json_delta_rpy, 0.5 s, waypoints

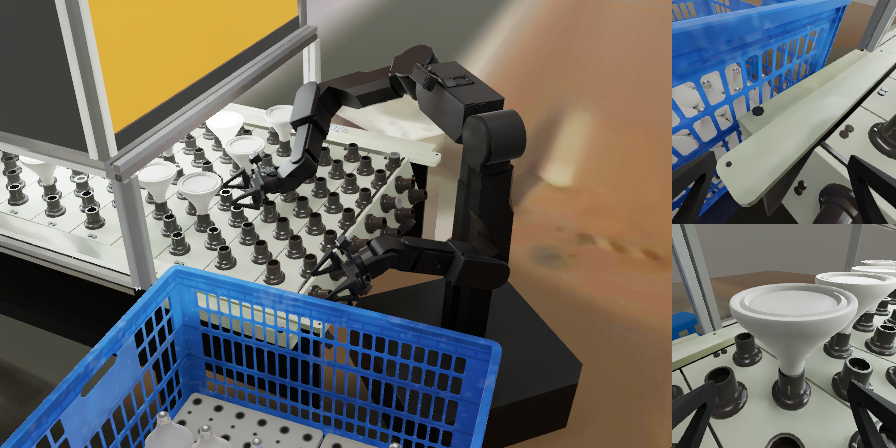R 564 -217 98, 99 -1 -10, -1 -100 -1, 99. L 449 228 74, 94 0 -35, 0 -100 2, 99. Camera 880 1477 1156, -29 -77 -56, -94 35 0

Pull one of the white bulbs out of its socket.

{"right": {"position": {"x": 13.5, "y": -5.8, "z": -1.9}, "rotation": {"roll": -0.2, "pitch": 0.0, "yaw": -0.3}, "grip": 0.95}}
